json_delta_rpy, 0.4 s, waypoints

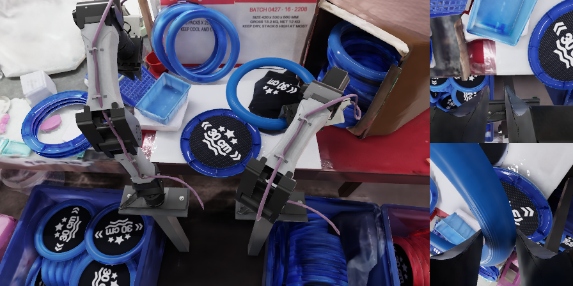R 185 -214 204, 47 8 -88, -86 -20 -47, 37. L 271 231 311, 43 -2 -90, -3 -100 1, 18. Camera -313 -55 872, 53 6 -84, 5 -100 -4

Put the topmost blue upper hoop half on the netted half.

{"right": {"position": {"x": -4.4, "y": 19.5, "z": -56.3}, "rotation": {"roll": 2.2, "pitch": 2.7, "yaw": 31.7}, "grip": 0.00}, "left": {"position": {"x": -20.9, "y": -26.7, "z": -58.9}, "rotation": {"roll": -5.7, "pitch": 4.5, "yaw": 2.6}}}
